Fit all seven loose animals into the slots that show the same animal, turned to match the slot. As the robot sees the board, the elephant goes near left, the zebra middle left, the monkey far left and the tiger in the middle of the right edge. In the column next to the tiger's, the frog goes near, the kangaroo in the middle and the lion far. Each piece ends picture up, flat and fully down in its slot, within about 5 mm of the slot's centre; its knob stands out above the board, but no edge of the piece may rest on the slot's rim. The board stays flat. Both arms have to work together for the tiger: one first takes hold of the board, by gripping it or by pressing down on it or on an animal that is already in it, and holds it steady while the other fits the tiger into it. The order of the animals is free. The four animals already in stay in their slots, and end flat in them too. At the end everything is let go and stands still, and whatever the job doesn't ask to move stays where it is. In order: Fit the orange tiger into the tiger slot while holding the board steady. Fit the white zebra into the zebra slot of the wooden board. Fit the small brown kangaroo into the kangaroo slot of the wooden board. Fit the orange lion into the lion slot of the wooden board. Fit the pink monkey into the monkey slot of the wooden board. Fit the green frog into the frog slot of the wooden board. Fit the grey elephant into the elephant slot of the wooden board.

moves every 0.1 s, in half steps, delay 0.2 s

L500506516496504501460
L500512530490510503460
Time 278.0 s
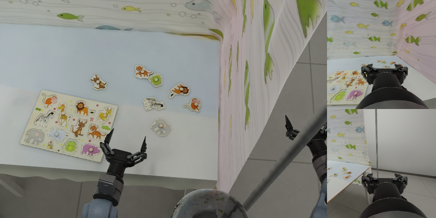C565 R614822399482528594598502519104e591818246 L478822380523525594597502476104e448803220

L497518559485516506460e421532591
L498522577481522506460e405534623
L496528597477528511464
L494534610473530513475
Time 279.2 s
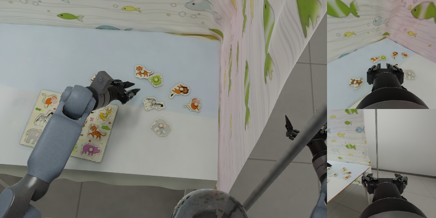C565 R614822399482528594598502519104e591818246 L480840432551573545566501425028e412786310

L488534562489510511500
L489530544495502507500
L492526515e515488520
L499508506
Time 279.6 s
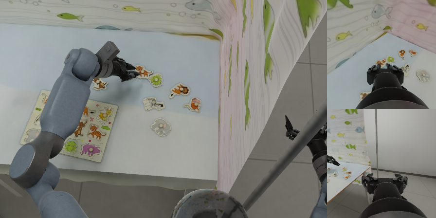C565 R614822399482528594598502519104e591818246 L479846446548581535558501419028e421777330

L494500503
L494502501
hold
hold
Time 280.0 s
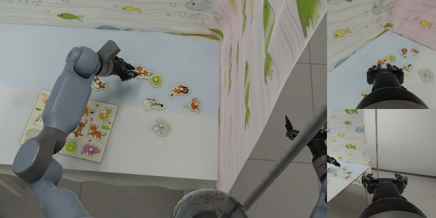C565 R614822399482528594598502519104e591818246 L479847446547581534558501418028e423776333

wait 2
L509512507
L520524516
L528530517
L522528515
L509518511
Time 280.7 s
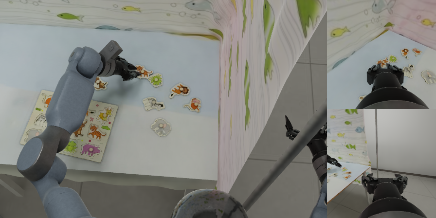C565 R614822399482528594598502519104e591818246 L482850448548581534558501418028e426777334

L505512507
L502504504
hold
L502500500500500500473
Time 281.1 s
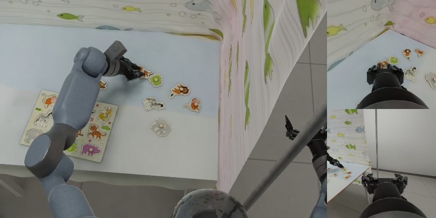C565 R614822399482528594598502519104e591818246 L484853450547581534558500418028e430778336

L502500500500500500473
L502500500500500500482
L502500500500500500490
L502500500500500500490
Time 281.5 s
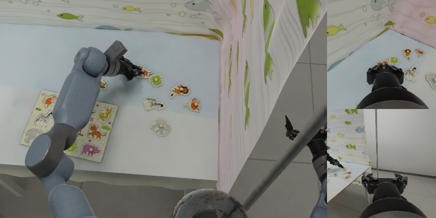C565 R614822399482528594598502519104e592818246 L484853450547581534558501419011e430778336

L502500500500500500490
hold
R477502497496492499460 L494498503
R455506492492486499460 L486498504
R422506488483470496460 L486486504
R397508485475458493460e598472510 L488472503
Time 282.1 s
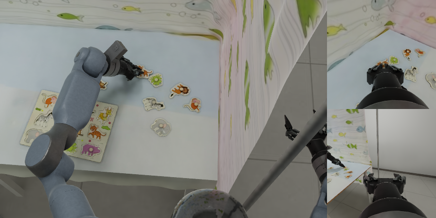C565 R611822399479530593598502522086e594817247 L484853450547581534558500418011e430777336

R381500485472450485460e621460535 L479456480500502500490
R365500481470444484460 L472448457500506500490
R361500481476448485463 L452466421502508500490
R365502483482454486476 L447484398502510498490
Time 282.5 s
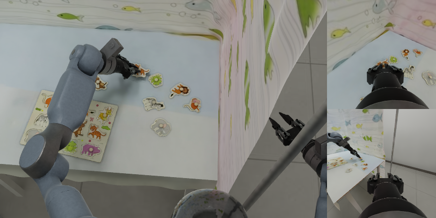C565 R585825394451551571584504554024e614810253 L478847446547582533557500418011e422776332

R362510479487462490491 L439500383500512500490
R368512478491468491500e621398577 L443496384500512500490
R369524470493472489500 L443494382500512500490
R364520473495476493500 L441498383500510500490
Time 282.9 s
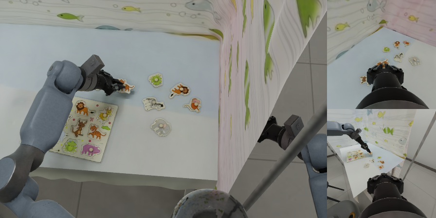C565 R561825391439560552568505573000e630800266 L467845428549581531553501415011e407774317

R364516473495480495500 L441498384500510498490
R368518474497482492500 L441498383500512500490
R367520472497482488500 L445502398500510500490
R366520473494482487500e482428645 L454504411500508500490
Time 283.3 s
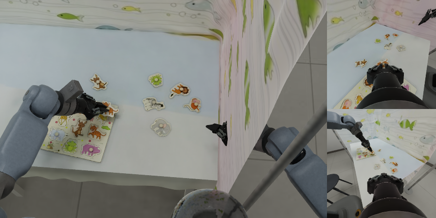C565 R534830386435565540557506582000e639787284 L453845405552581528547500412011e393766298

R370520476494480485500 L472516441
R372522478496478484500 L481524464
R372526476500476488500 L496522482
R374528474503476492500e409484594 L495518493
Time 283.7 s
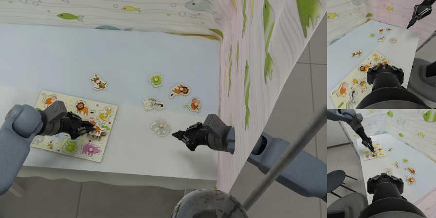C565 R506834379436571529546506588000e633776310 L445847390552581526543501410011e386756287

R375534469504476503500e418498567 L498508500
R375532467508476513500 L498504500
R383544464508476517500
R378546461507476523500
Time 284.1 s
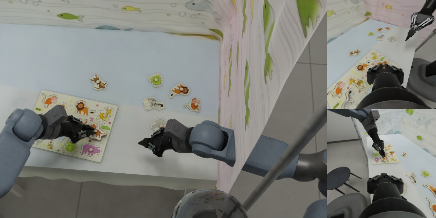C565 R479838373432571519530503595000e616774328 L445849389553581525542501409011e386756286

R397548469504480520500
R414546475502484514500
R436534486501488506500
R455530492500492502500
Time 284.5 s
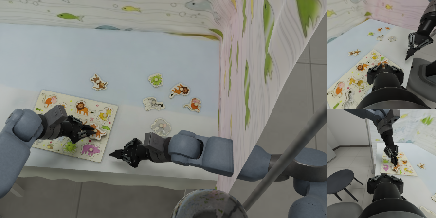C565 R455845365420559510513501599000e602780331 L445849389553581525543501409011e386756286

R478516501
R496510501
R502504500
hold
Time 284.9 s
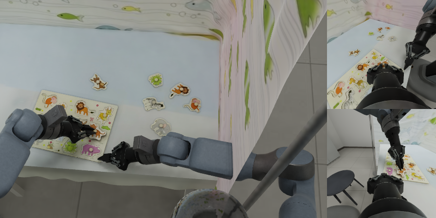C565 R447849363418557506508501600000e594783333 L445849389553581525543501410011e386756286

hold
R500510502
R501518506
R501520504
R500516502
R500512498
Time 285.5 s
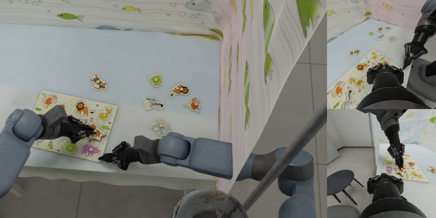C565 R447852364418557506508501600000e593783333 L445849389553581525543501410011e386756286

R500510498
R500508498
R502510498
R502508498
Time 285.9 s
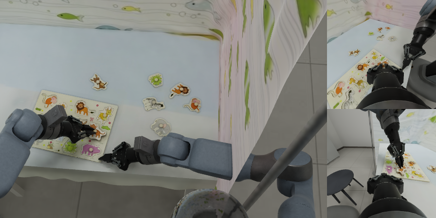C565 R447853364418556507508501600000e593784332 L445849389553581525543501410011e386756286

R502508498
R502508498e499510494
R502508498e499510494
R504508498
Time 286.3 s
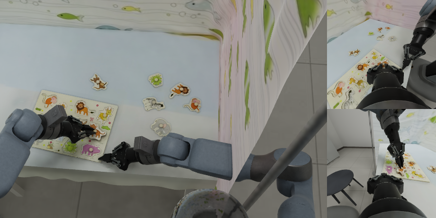C565 R447853364418556507508500600000e593784332 L445849389553581525543501410011e386756286

R504508498
R502506498
R502506498
R504506499
R504506499
R502506498
R502506498
R504506498
R504506499
R504506499
R504506498 L500506502
R504506498 L500512502
R504506499 L502512502
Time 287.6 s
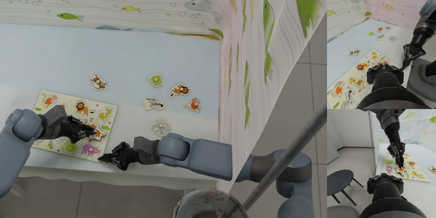C565 R447853364418556507508500600000e592785332 L444850389553581525543501410011e386757287

R504506499 L502510502
R504506498 L502506500
R504506498
R504506498
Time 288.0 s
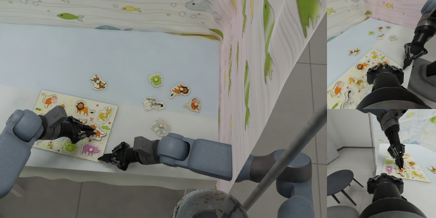C565 R447853364418556507508500600000e592785332 L444851389553581525543501410011e386757287

R504506499
R504506499
R504506498
R504506498
R504506499
R504506499
R504506498
R504506498
R504506498
R504506499
R504506499 L500502500
R504506498 L502504500
R504506498
R504506499 L502502502
R504506499 L500502498
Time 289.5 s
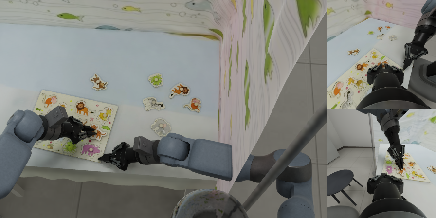C565 R447853364418556507508500600000e592785332 L445852389553581526543501410011e386758287

R504506498 L499502496
R504506498 L498502498
R504506499 L496502501
R504506499 L498504500
R504506498 L500506498
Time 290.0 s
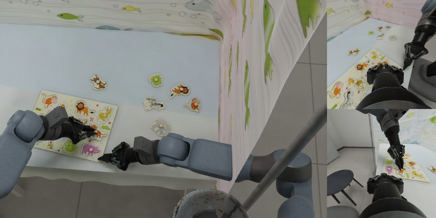C565 R447853364418556507508500600000e592785332 L445852389553581526543501410011e386758287

R504506498 L500506498
R504506499 L498506498
R504506499 L498504498
R504506498 L500504498
R504506498 L500506498
R504506499 L498506500
R504506499 L500504500
R504506498 L500504498
R504506498 L500504498
R504506499 L498504500
R504506499 L498504500
R504506498 L500504498
R504506498 L500504498
R504506499 L498502498
R504506499
R504506498
R504506498
R504506499 L496502499
R504506499 L496502499
R504506498 L498504498
R504506498 L498504498
R504506499 L498504500
R504506499 L498504500
R504506498 L498504498
R504506498 L498504498
R504506499 L498504500
R504506499 L498504500
R504506498 L498504498
R504506498 L498504498
R504506499 L498504500
R504506499 L498504500
R504506498 L498504498
R504506498 L498504498
R504506499 L498504500
R504506499 L498498500
R504506498 L498492498
R504506498 L498490498
R504506499 L498490500
R504506499 L502494502
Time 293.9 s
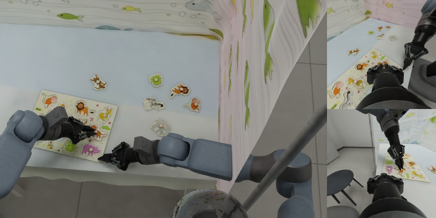C565 R447853364418556507508500600000e592785332 L445852389553581526543501410011e386758287

R504506498 L502496502
R504506498 L502498502
R504506499 L500500502
R504506499
R504506498
R504506498 L500496502
R504506499 L500496502
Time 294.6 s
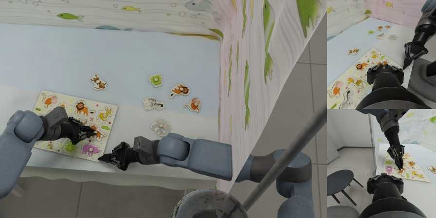C565 R447853364418556507508500600000e592785332 L445852389552581525543501410011e386758287

R504506499 L500496502
R504506498
R504506498
R504506499
R504506499
R504506498
R504506498
R504506499
R504506499
R504506498
R504506498 L500502502
R504506499
R504506499 L502502502
R504506498 L502502498
R504506498 L499502496
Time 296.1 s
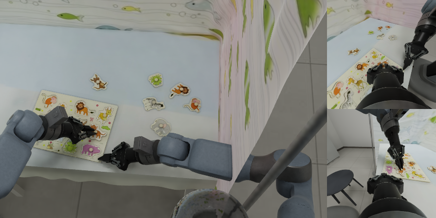C565 R447853364418556507508500600000e592785332 L445852389553581526543501410011e386758287

R504506499 L498502498
R504506499 L498502500
R504506498 L500502500
R504506498 L502504500
R504506499 L502504500
R504506499
R504506498
R504506498
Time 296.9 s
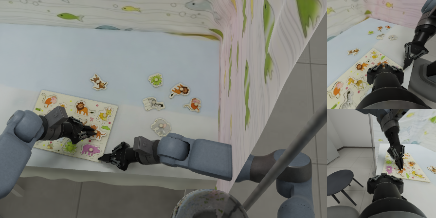C565 R447853364418556507508500600000e592785332 L445852389553581525543501410011e386758287

R504506499
R504506499
R504506498
R504506498
R504506499
R504506499
R504506498
R504506498
R504506499
R504506499 L500502500
R504506498
R504506498 L500502500500500500517
R504506499 L500500500500500500517
R504492499 L500496498500500500514
R504478498 L500492500500500500505
R523474503500502500500 L500478500
R538470513501506504500 L502462502
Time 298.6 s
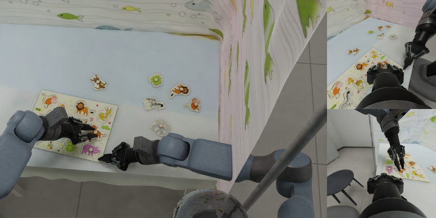C565 R448853363419558506508501600000e595785331 L444853389552581525543501410026e386758287

R568462524503510506500e571502471 L529454519500504500500
R586456523503512506500e588500461 L555458533498508502500
R606458523501514508500 L587470551500510502500
R612456524501512508500 L597482562501510504500
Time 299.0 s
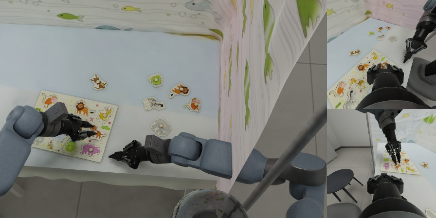C565 R459850366419558510514501599000e604784328 L447848390551582523542500409027e387758289

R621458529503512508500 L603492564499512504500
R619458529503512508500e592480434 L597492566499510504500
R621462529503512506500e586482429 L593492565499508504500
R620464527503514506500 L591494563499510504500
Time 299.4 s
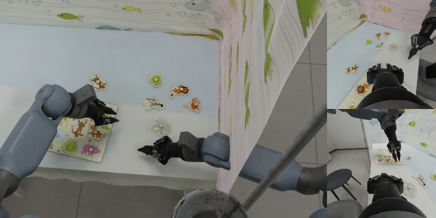C565 R487845372419555519524502597000e626779316 L469845403550585518533500406027e398770306

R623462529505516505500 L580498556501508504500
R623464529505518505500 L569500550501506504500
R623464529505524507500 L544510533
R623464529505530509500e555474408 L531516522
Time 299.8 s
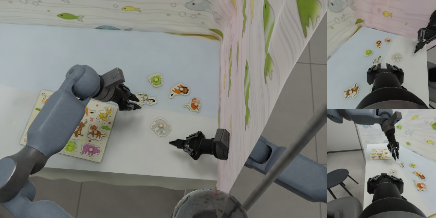C565 R513841377420553529535502594000e641773301 L486846414548587514527501404027e409774320

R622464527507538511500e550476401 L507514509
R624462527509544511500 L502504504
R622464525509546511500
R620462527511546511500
